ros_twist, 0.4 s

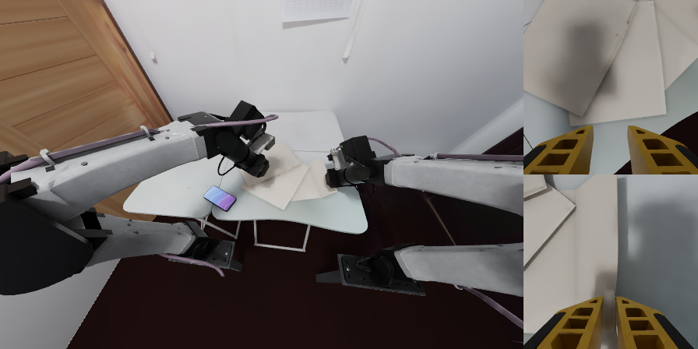R 301 -178 57, 48 12 -87, 23 -97 -1, 9. L 252 103 170, 39 -25 -88, -53 -85 0, 27. Camera -60 31 554, 59 12 -80, 12 -99 -6

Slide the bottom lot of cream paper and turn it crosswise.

right_twist: {linear: {x: -0.038, y: 0.002, z: -0.009}, angular: {x: -0.02, y: -0.01, z: -0.25}}
right_gripper: {position: 0.000}
left_twist: {linear: {x: -0.005, y: -0.075, z: -0.055}, angular: {x: -0.01, y: 0.00, z: -0.20}}
left_gripper: {position: 0.026}
